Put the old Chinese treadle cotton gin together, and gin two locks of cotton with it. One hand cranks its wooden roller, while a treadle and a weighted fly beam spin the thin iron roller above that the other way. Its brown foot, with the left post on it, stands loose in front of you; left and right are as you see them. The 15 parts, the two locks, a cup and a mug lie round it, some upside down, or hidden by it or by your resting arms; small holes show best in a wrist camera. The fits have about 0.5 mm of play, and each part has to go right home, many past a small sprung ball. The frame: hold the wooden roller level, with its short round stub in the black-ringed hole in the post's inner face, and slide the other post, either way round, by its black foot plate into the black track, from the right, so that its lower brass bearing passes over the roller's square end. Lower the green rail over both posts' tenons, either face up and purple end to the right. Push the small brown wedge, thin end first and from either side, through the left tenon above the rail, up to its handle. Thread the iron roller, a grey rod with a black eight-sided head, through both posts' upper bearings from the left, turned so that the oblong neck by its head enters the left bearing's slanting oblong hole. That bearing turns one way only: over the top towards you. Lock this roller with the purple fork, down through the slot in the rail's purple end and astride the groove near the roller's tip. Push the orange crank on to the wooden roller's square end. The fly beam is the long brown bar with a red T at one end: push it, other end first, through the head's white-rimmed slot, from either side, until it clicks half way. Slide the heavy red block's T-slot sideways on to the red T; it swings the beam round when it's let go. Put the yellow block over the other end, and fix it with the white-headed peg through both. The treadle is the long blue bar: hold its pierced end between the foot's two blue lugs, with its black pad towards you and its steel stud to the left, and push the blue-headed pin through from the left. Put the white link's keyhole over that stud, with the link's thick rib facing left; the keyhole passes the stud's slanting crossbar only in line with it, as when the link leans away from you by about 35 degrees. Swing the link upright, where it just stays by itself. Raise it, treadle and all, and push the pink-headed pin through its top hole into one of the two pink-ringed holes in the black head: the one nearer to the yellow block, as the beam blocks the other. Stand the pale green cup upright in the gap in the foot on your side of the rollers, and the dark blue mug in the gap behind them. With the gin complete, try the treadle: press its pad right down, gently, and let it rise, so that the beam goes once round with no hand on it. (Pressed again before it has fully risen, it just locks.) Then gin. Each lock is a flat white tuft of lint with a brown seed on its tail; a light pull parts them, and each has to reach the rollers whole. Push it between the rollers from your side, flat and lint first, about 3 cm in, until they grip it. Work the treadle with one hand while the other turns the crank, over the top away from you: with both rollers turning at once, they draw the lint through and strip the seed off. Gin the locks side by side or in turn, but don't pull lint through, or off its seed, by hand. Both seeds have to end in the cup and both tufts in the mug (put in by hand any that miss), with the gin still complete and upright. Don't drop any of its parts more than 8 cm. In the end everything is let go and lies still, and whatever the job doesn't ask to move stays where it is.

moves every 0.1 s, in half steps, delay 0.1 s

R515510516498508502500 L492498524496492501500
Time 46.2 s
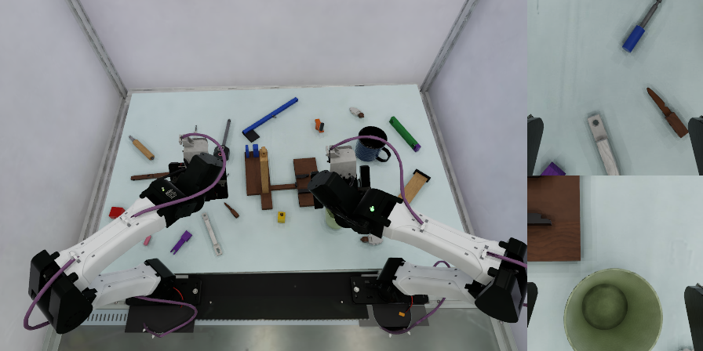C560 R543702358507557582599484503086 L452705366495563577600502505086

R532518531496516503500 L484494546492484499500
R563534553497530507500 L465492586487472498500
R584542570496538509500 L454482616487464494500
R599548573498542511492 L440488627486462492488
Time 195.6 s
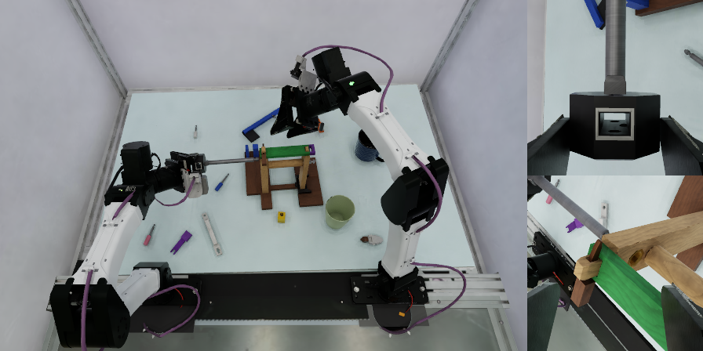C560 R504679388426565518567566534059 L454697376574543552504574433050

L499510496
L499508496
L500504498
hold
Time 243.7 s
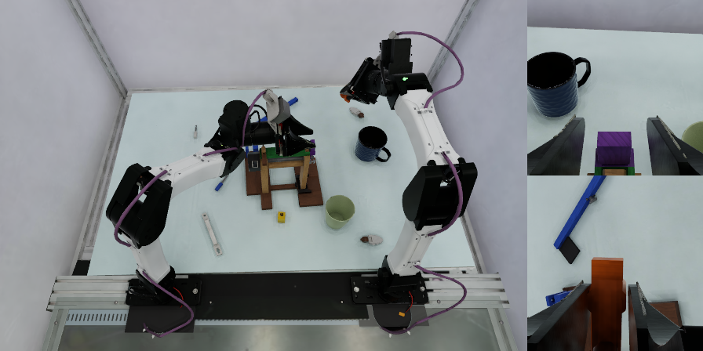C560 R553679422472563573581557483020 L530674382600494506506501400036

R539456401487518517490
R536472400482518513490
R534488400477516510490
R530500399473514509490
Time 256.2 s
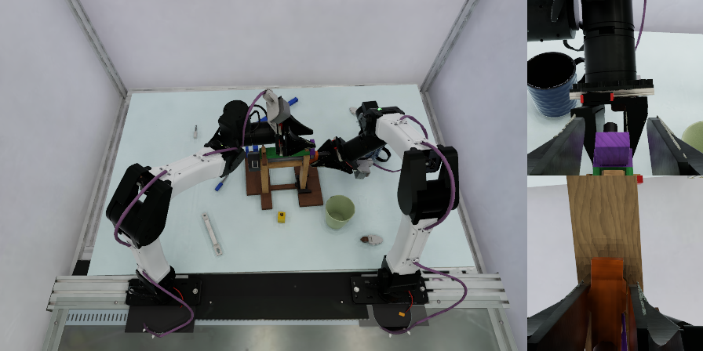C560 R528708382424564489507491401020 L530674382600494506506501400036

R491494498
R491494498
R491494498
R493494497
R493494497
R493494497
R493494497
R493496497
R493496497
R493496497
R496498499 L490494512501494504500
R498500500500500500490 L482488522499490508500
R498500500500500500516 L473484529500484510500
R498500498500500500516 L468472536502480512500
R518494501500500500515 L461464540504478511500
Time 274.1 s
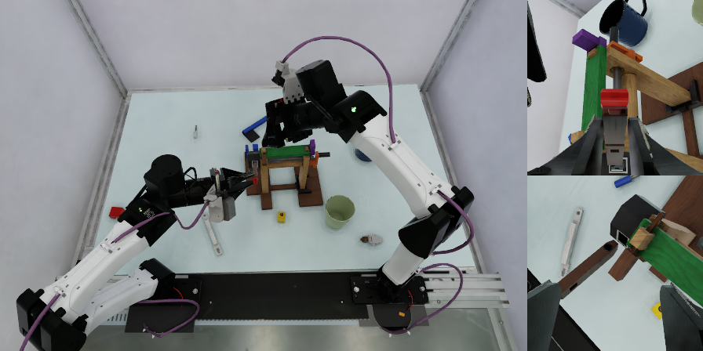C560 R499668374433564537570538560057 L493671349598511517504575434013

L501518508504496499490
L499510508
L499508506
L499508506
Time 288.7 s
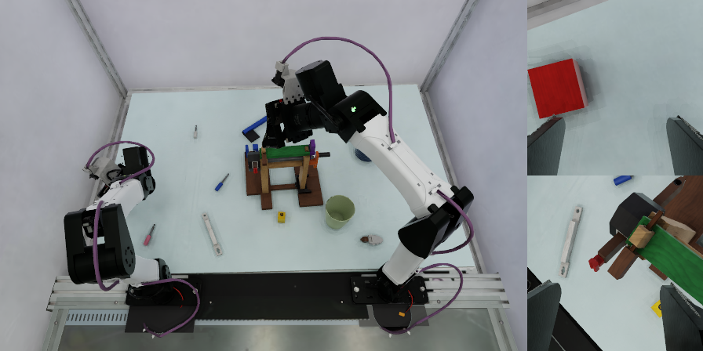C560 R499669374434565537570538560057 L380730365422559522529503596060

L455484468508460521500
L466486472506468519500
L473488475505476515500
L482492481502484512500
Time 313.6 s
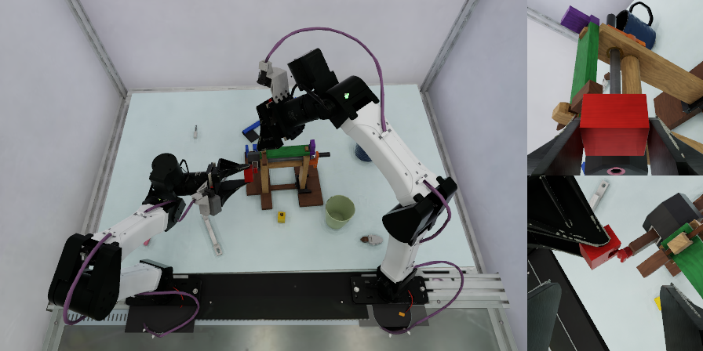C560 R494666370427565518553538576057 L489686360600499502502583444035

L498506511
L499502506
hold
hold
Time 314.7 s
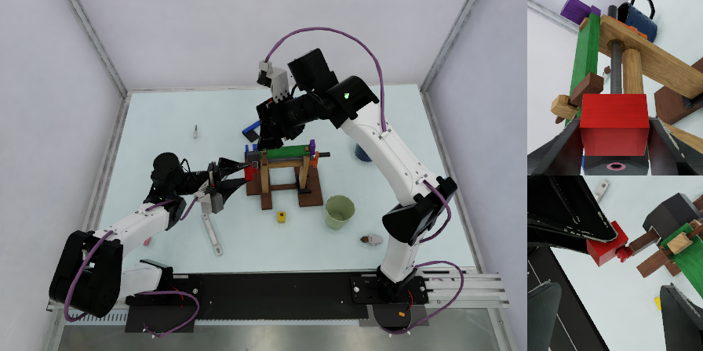C560 R494666370427565518553538576057 L490687361600500504503582442035

L510498500
L508498501
L506498501
L506500501
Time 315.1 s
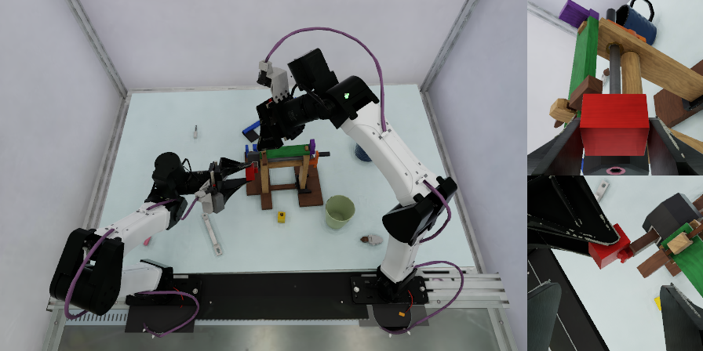C560 R494666370427565518553538576057 L490686361600499504503582443035

L506500501
L506500501
L506500501
L506500501
L506500501
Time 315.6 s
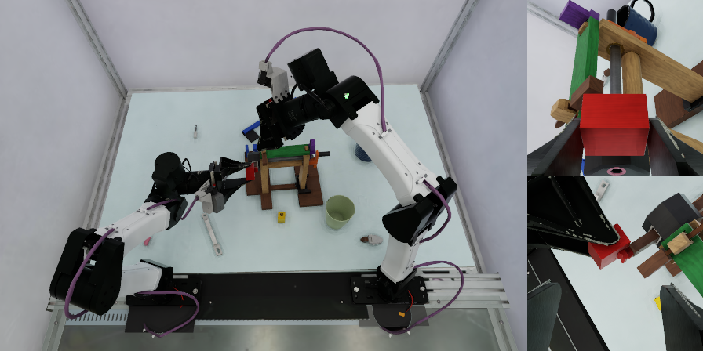C560 R494666370427565518553538576057 L490686361600499504503582443035

L506502501
hold
hold
L496500501
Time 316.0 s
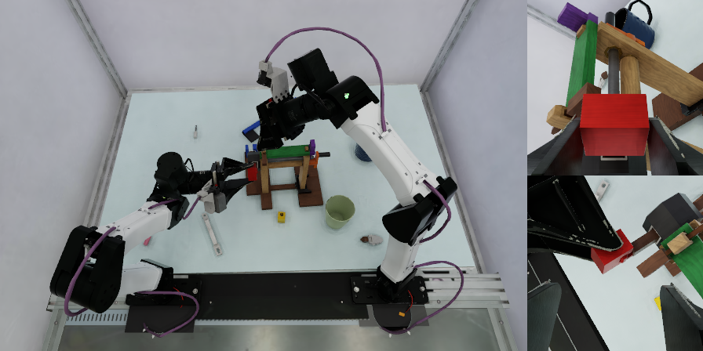C560 R494666370427565518553538576057 L491687361600499503503581442035

L496500501
hold
L504500499
L510500498500500502490
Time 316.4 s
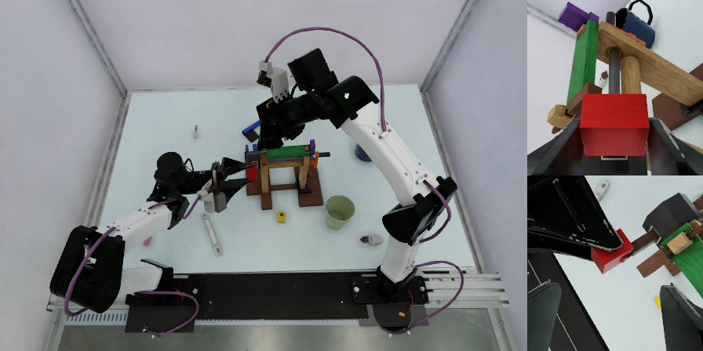C560 R494666370427565518553538576057 L491686361600499503503581442035

L510500500
L514500499
L516500497502502502490
L513500495
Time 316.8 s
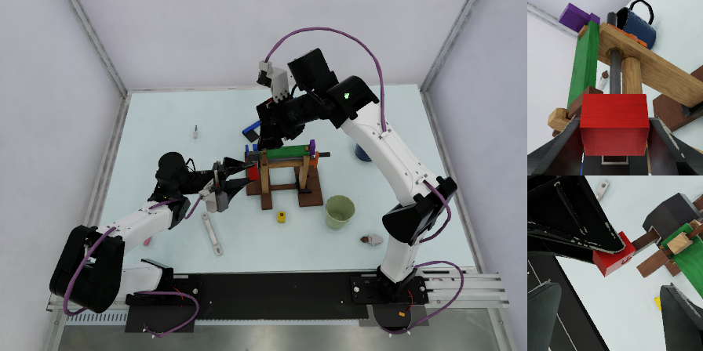C560 R494666370427565518553538576057 L493686362600499504503581441035

L509500496
L508500497
L508500497
L508500497
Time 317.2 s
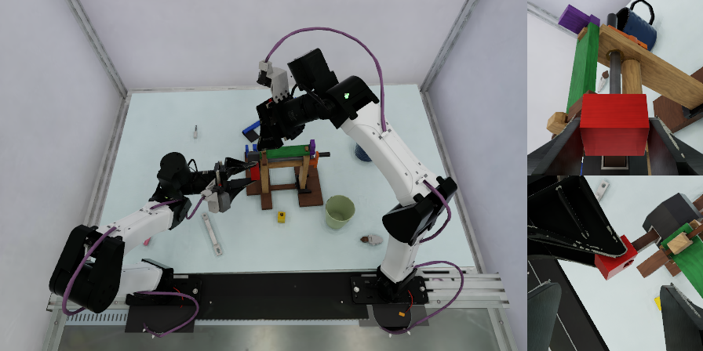C560 R494666370427565518553538576057 L493686362600499505503581441035

L505502495
L501502496
L501502496
L501502496
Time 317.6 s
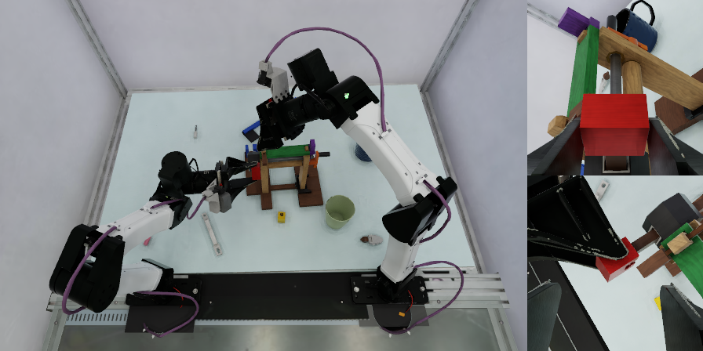C560 R494666370427565518553538576057 L494686362600500504503582443035

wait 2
L501510494502500502490
L500520490506498501490
L501536484515496503490
L502552477523498502490
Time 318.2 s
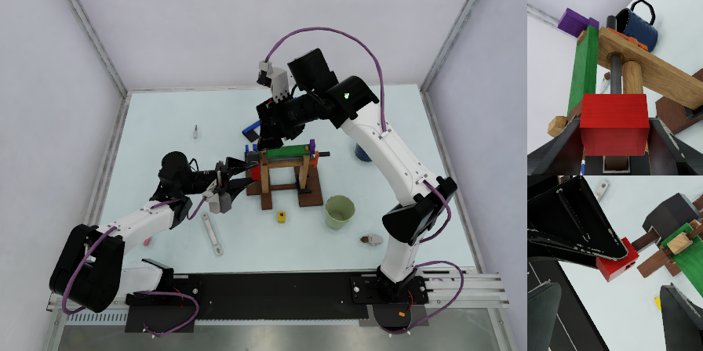C560 R494666370427565518553538576057 L494687361600500504502583444035

L502560479527498503514
L501566484525498503500
L500570488519498505520
L495560495523496502508
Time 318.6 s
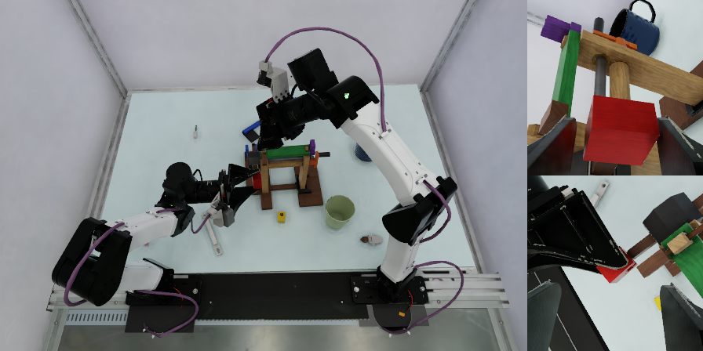C560 R494666370427565518553538576057 L495694358600501503500589454048

L491540504530494498500
L489532506532494498500
L489528508534494498500
L487528508532494498500
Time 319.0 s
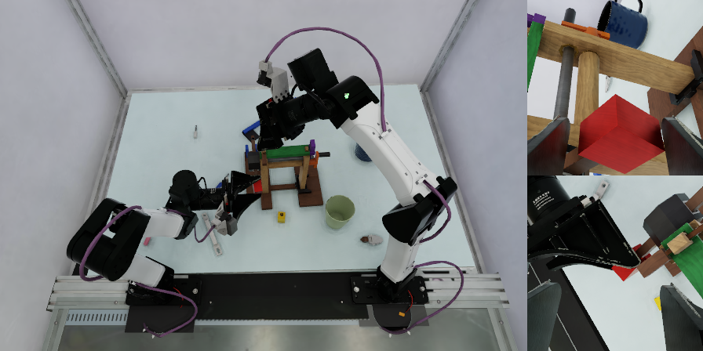C560 R494666370427565518553538576057 L495703358600503503498593464054

L483524507530496498500
L476520502528496499500
L462508491522496498500
L454504480514496497500
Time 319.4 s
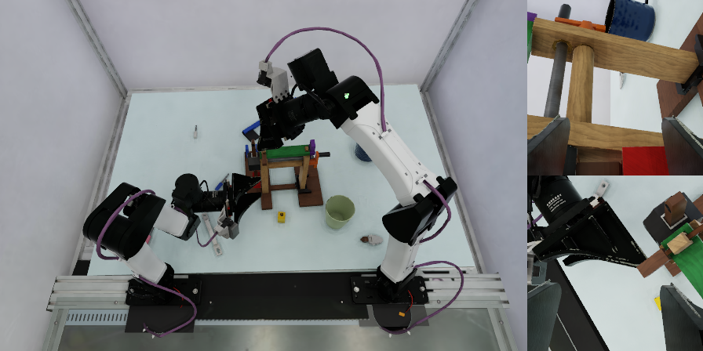C560 R494666370427565518553538576057 L495707360600502504499597474054

L454502474508498499500
L462498472
L467494474
L469496475
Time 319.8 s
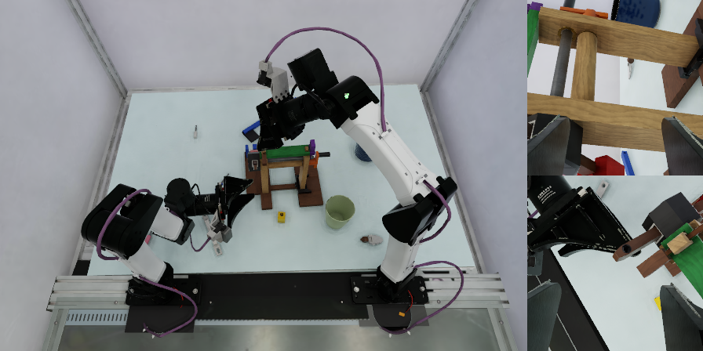C560 R494666370427565518553538576057 L489707358600501506500598479054

L471502475
L473506475
L473508475
L476510478
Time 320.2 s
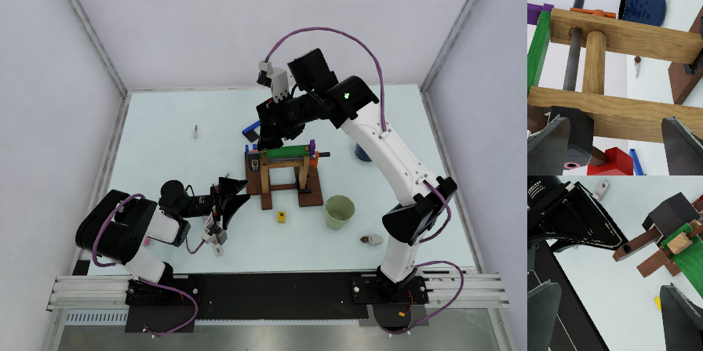C560 R494666370427565518553538576057 L487705357600501506500598480054

L480510481
L487510484
L489510486
L487510486
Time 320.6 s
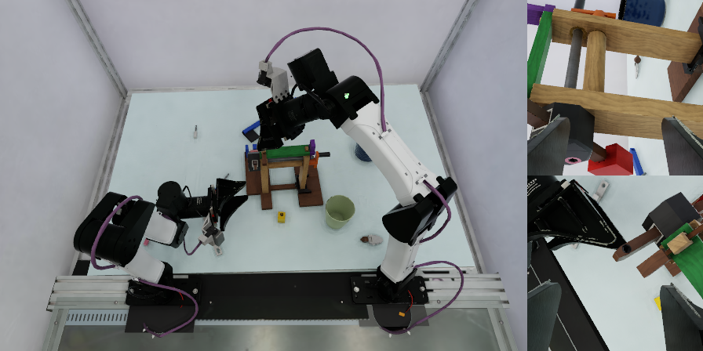C560 R494666370427565518553538576057 L486705356600501505500598481054

L487510486
L490508488
L495502495
hold
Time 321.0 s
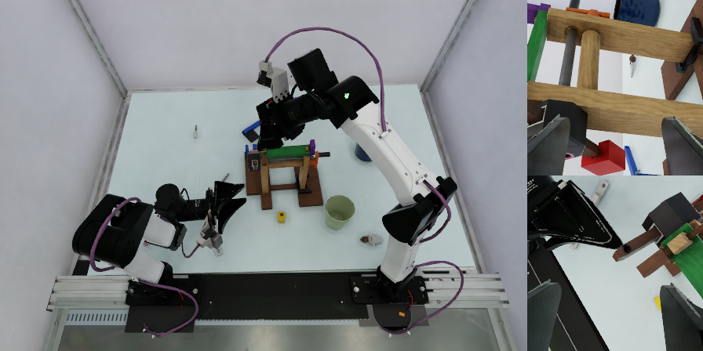C560 R494666370427565518553538576057 L484707354600501505500598479054

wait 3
R496514480501496494500 L495502517490494502500
R491528463502492487500 L490504532484488501500
R493552430503482475500 L482504556472480501500
R496572403506474464500 L478506577464472501500
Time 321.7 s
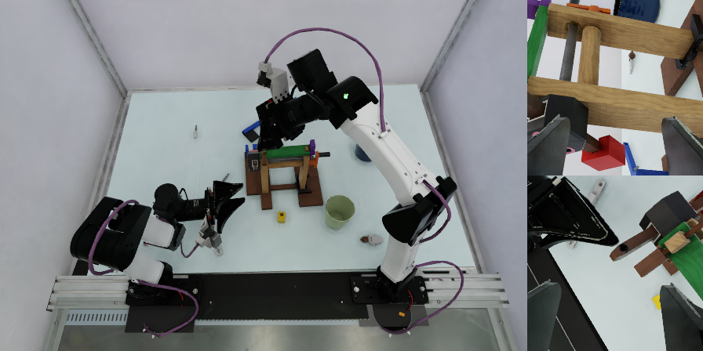C560 R494669368429568517553536576057 L483706356600501508500597476054

R512574390510466457500 L472506589458468502500
R531566391514464457500 L467508587453464501500
R545562404516464454500 L463512584449462501500
R553562413516464454500 L458514581447460500500
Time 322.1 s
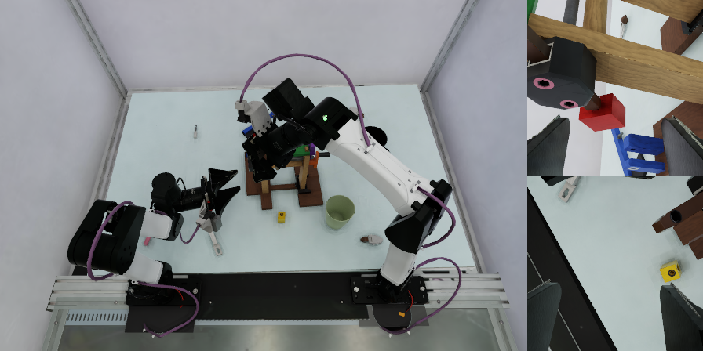C560 R493679352440580509545524586057 L479705368598504521505592461054

R558562426516462452500 L454514580447460500500
R561564434514460453500 L449512577447458498500
R560562440514458453500 L446510569449458497500
R559558446514456453500 L445508563449458497500
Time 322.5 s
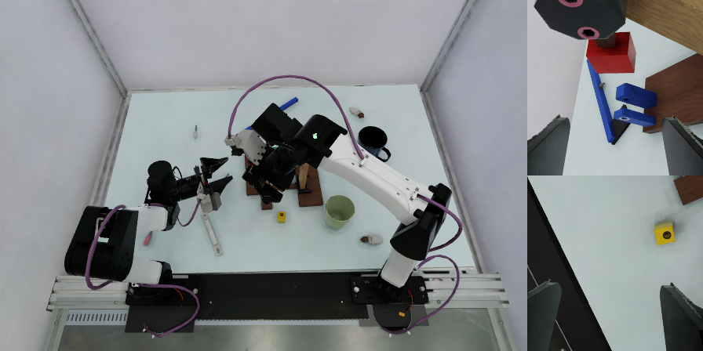C560 R497688344455589506533510594057 L472706379592509538514582444054

R557556455514456453500 L442506558450458495500
R552554464514454453500 L441504554450458495500
R546562473511454451500 L437504546450456493500
R539570481509452448500 L436500540450456493500
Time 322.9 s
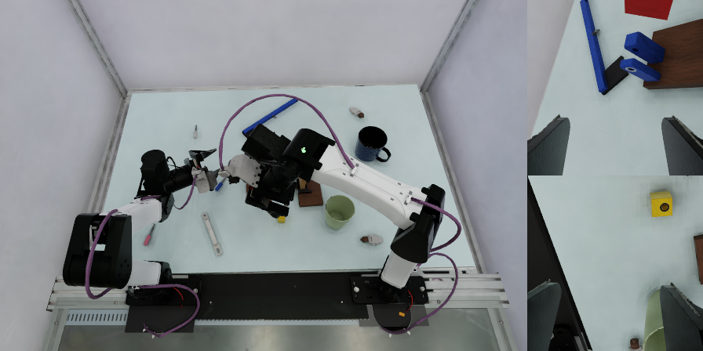C560 R501693339469595505514499599057 L463706388584517552528569433054

R531584490506452446500 L435496532452456493500
R524590498506452444500 L432494527454456492500
R515592505504450446500 L432494519454456492505
R508594511505450448500 L431494513456456492505
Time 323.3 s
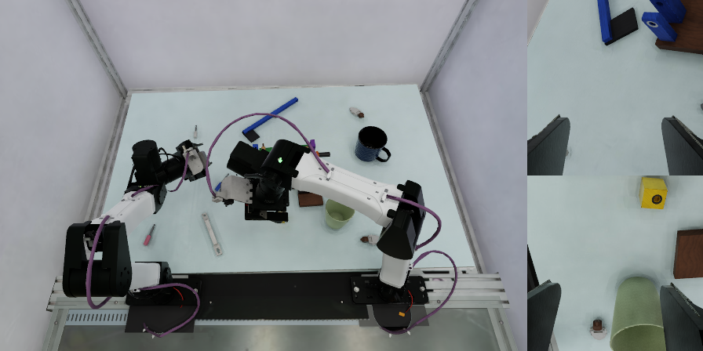C560 R501702340484599505496495600057 L455705392575524562542556428054

R497602517503448451500 L432490507456456492505
R486604525504448455500 L433488500458454492500
R480592526503454463500 L433486492457454490500
R478580526504460469500 L432484486459454489500
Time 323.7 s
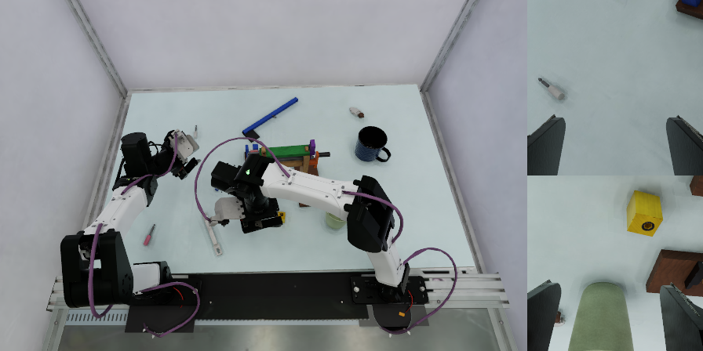C560 R499721344507600504472498596057 L443703394561535571560538430059

R485554517504468479500 L433482478459454489500
R492536510503474483500 L434480474462452491500
R498516500502480487500 L439480465462452491500
R504504497500486490500 L439480458462452491500
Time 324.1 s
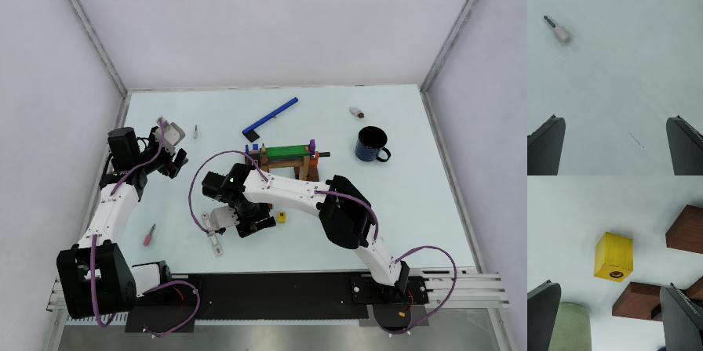C560 R496729348513599506462499593057 L433700391547545576576524439059

R507500493500490490500 L438478452464452490500
R510500490500490490500 L439476446464452490500
R510502490500492490500 L444476439464452490500
R512502490498492490500 L449474432464450490500
